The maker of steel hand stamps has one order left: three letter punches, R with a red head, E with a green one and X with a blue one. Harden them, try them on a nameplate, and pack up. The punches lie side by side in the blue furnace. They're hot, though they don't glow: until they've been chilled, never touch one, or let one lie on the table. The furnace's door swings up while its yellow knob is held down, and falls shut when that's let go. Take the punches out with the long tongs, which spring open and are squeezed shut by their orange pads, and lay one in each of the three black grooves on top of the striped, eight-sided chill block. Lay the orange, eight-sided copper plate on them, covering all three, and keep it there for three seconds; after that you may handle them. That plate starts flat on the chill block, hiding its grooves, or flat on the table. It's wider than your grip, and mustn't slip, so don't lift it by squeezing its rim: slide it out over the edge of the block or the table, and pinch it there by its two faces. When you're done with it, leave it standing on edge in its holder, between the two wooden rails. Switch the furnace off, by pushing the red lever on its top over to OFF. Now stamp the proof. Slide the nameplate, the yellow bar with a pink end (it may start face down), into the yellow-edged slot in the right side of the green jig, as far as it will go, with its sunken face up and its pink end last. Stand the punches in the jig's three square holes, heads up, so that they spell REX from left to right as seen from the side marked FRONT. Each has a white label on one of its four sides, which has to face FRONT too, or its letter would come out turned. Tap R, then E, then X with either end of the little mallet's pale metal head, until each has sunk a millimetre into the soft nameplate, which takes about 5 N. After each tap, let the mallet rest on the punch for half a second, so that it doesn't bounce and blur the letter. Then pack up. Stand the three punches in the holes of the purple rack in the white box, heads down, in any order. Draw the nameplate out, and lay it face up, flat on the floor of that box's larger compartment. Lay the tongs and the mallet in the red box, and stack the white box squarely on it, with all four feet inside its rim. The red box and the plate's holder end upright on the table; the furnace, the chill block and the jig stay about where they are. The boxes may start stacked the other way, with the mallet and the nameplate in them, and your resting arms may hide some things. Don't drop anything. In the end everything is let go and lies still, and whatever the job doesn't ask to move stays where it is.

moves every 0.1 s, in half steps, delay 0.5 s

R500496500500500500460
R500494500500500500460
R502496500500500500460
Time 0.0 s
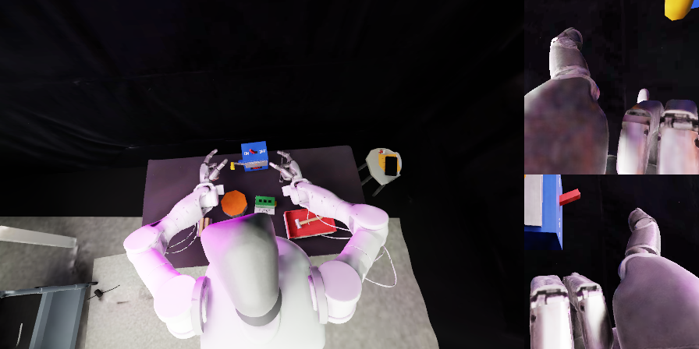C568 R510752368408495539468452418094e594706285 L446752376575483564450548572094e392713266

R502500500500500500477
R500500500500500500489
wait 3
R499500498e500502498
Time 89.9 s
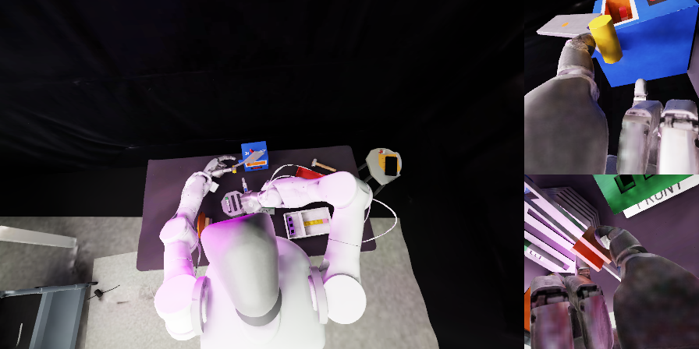C568 R483772322487593534597505525019e564670304 L457776378600503509491548587068e418725277

R483506467499498498500e491508502
R457510403494494492500e471524508
R455508387494492490500e468528507
R477504441497496495500e483516504
R495500488
hold
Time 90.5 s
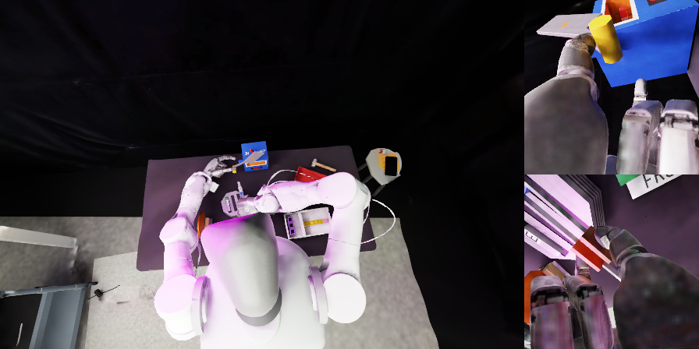C568 R479772317485593534596505526019e563673305 L457776378600503509491548587068e418725277

hold
hold
R500504500
R498508500
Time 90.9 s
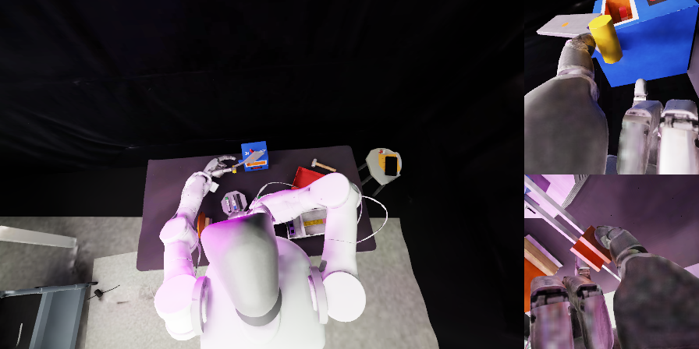C568 R473773302489594531596502530019e559676306 L457776378600503509491548587068e418725277

R499510498e477484503
R498510500e471478501
R500508502
R500504500
R500504500
R498506500e477482501
R499508498e473480500
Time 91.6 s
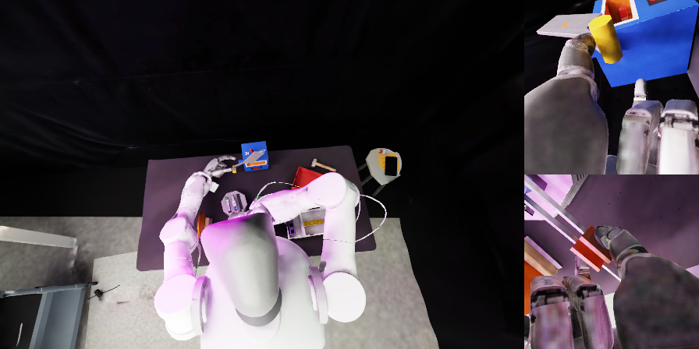C568 R473774302489595531596502529019e557675306 L457776378600503509491548587068e418725277

R500506500
R500506500
R500506500
R500508500
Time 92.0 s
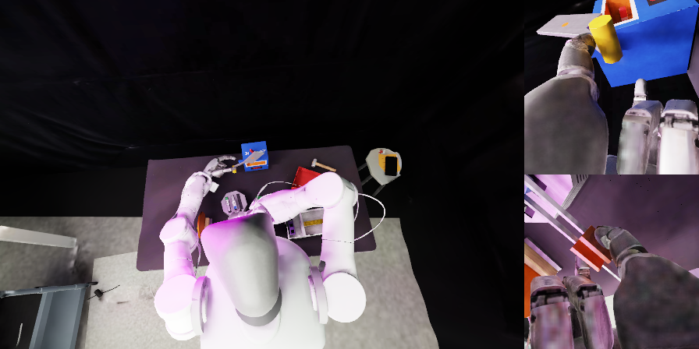C568 R473776302489595531596502529019e555674306 L457776378600503509491548587068e418725277

R499506498e484492500
R495504497e480490499
R494502499
R498500500500500500514
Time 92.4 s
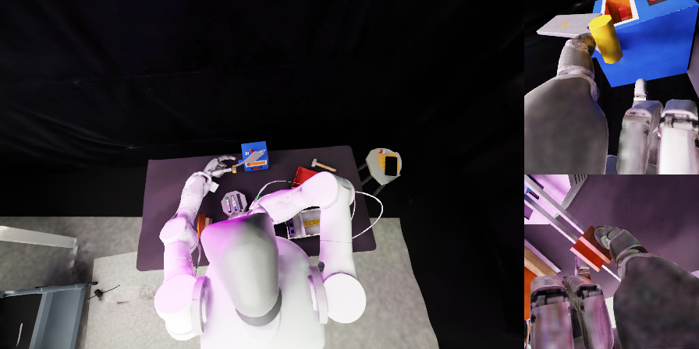C568 R473777302489594531596502529019e551672306 L457776378600503509491548587068e418725277

R499500498500500500513
R499500498500500500506
hold
hold
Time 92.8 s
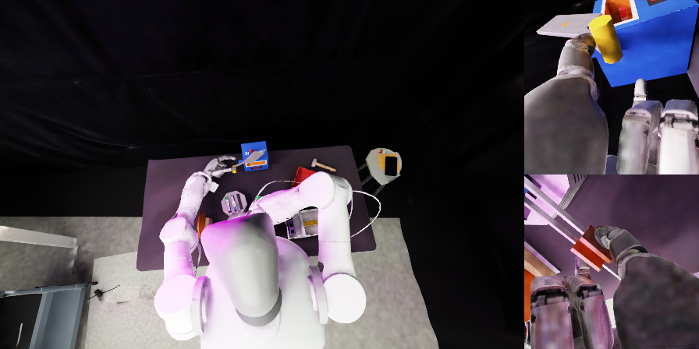C568 R472778302489594531596502529019e549672306 L457776378600503509491548587068e418725277

hold
hold
hold
hold
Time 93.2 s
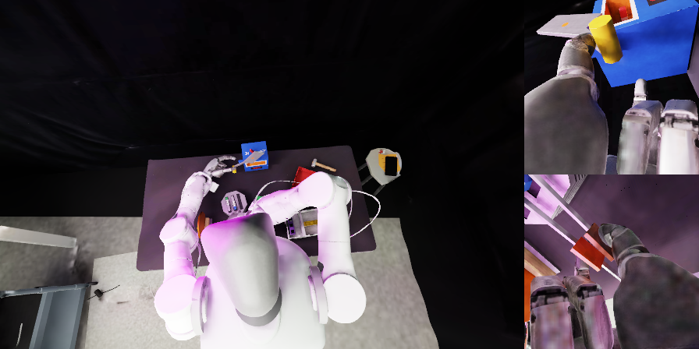C568 R472778302489594531596502529027e549671306 L457776378600503509491548587068e418725277

hold
R503476497
R504452493
R502448499
R500452500
R500472500
R501492502
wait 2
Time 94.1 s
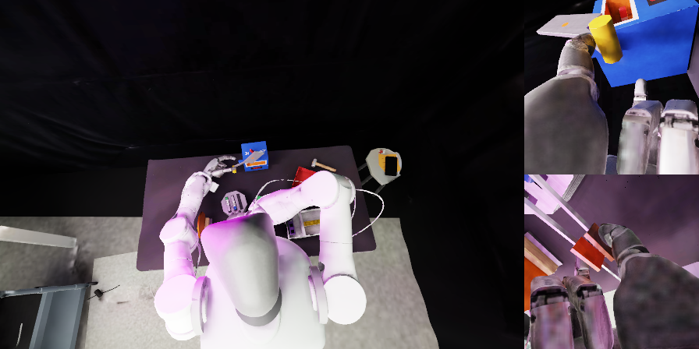C568 R472772301489595531596502529027e551668305 L457776378600503509491548587068e418725277

hold
R501500515500500502500e508506500
R504498550499504504500e526516502
R516496596497508505500e545528500
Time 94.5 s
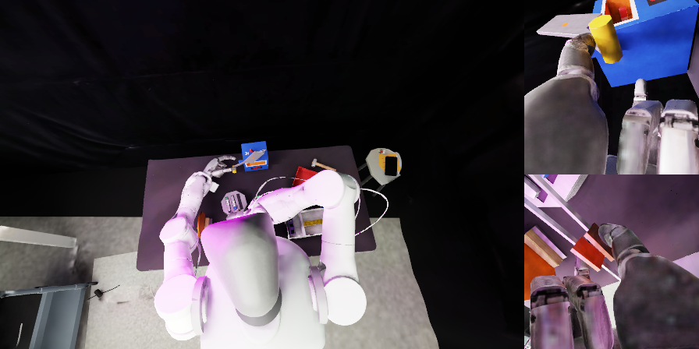C568 R472767301489594531596502529027e553664305 L457776378600503509491548587068e418725277

R540498633499508506500e562536498
R573506651499510504500e571542494
R604512650500512500500e571544488
R623516632501512496500e565538485
R616518600501510494500e553530484
R581514558501506494500e533520489
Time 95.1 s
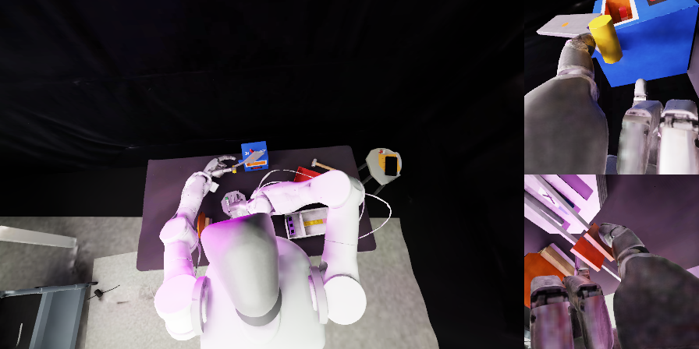C568 R475766316487594530596505526027e559668305 L457776378600503509491548587068e418725277

R532506520e514508495
R505500503
hold
hold
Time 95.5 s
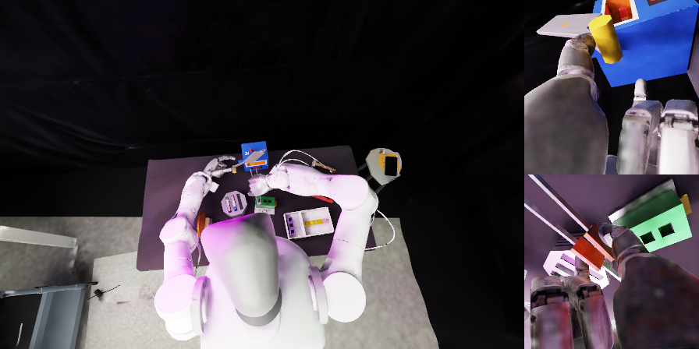C568 R497769345490594531598504518027e572676303 L457776378600503509491548587068e418725277

hold
R497502512
R494502523499500498500
R493502521e464486512
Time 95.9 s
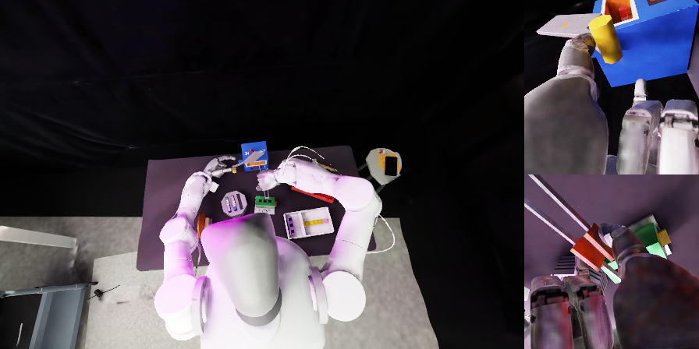C568 R504770350493594532599502517027e575678302 L457776378600503509491548587068e418725277

R495502521e462480512
R494500523
R495500519
R496500516
R496500516e476492507
R497502512e474488506
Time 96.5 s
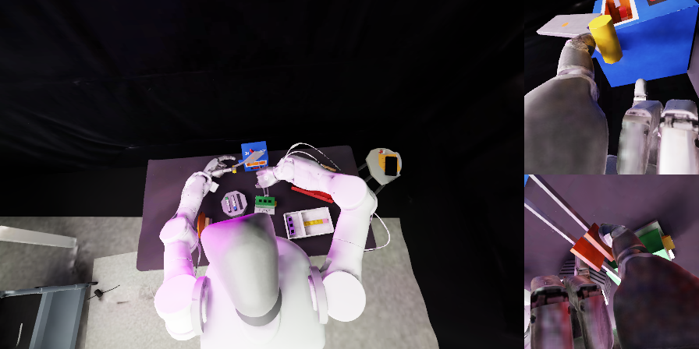C568 R503770354494595531599501516027e571677303 L457776378600503509491548587068e418725277

R497500514
R497500512
R498500510
R498500510
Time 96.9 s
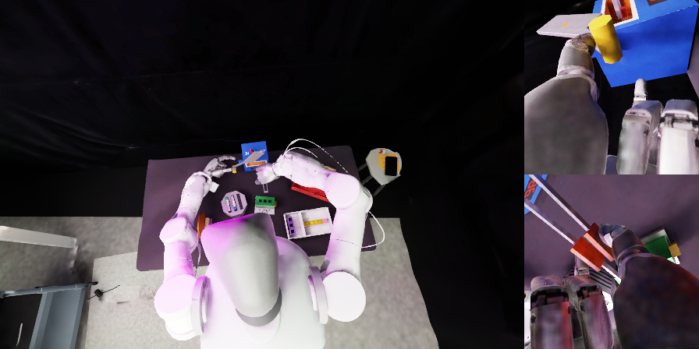C568 R503770358494595531599501517027e567677304 L457776378600503509491548587068e418725277

R498500508e481494504
R496500507e481492504
R496498509
R499502506
